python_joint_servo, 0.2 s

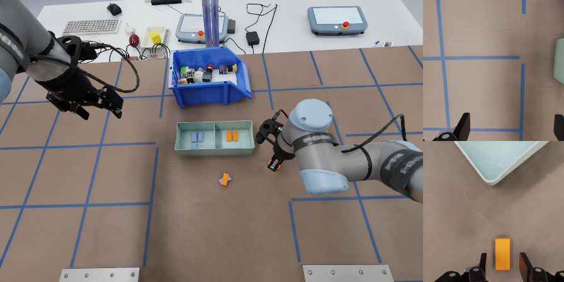R joints 94 -77 127 -141 -91 -47, 441 -213 40, 0 0 -100, 77 -64 0, 40. L joints -84 -92 -100 -79 90 7, 509 294 275, 0 0 -100, -2 -100 0, 89. Camera 226 -14 696, 42 4 -91, -2 -100 -5
right.servo_j([1.640, -1.348, 2.214, -2.455, -1.580, -0.828])
right.gripper.move(0.040)
left.servo_j([-1.468, -1.601, -1.739, -1.372, 1.573, 0.116])
left.gripper.move(0.089)

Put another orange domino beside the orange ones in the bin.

right.servo_j([1.631, -1.349, 2.226, -2.468, -1.580, -0.851])
